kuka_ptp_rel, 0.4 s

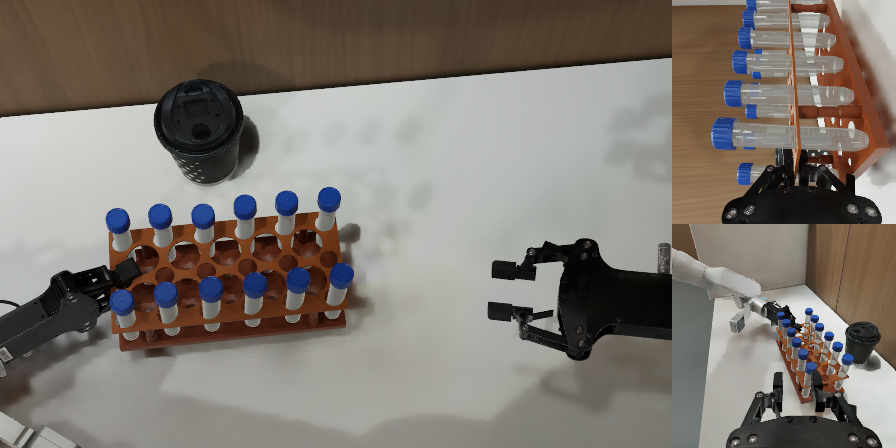R joints 100 62 -124 -89 89 -19 48, 476 -126 236, 25 96 -13, 97 -25 1, 26. L joints -61 41 94 -41 44 -51 51, 581 194 89, 45 -89 -4, -1 4 -100, 4. Camera 208 35 970, 42 -4 -91, -10 -100 0

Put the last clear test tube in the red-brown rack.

R: GRIP(25.8)
L: PTP_REL {A1 1.20, A2 -2.92, A3 0.89, A4 4.94, A5 2.13, A6 -0.30, A7 3.78}
L: GRIP(0.0)
